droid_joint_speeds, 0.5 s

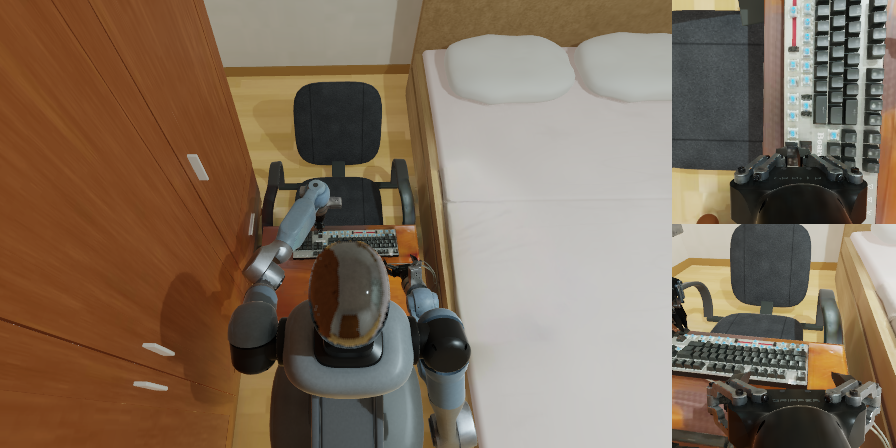R joints -89 80 30 116 6 -31 -5, 410 -205 140, 79 13 -60, 15 -99 -2, 104. L joints 11 -84 13 -45 53 26 79, 574 94 53, 2 0 -100, -100 -2 -2, 14. Camera -166 15 1526, 46 1 -89, -1 -100 -1

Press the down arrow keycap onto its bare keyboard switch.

[0.00, 0.00, 0.00, 0.00, 0.00, 0.00, 0.00, 0.00, -0.05, 0.03, 0.16, 0.06, -0.19, 0.04, -0.07, 0.91]
